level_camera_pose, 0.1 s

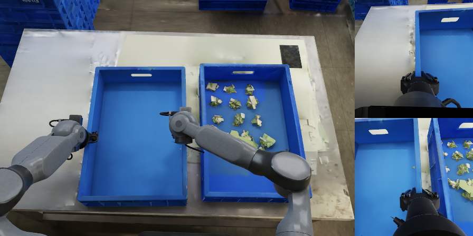R 24 1198 500, -1 96 28, 100 1 -1, 14. L -354 1195 497, 0 92 40, 100 0 -1, 17. Camera 1243, 0 90 44, 100 0 0
R506799375499596528600501499014 L412799374500592540600500499017

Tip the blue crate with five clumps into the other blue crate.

R506800375500596528600500500000 L411799374500592539600501499000
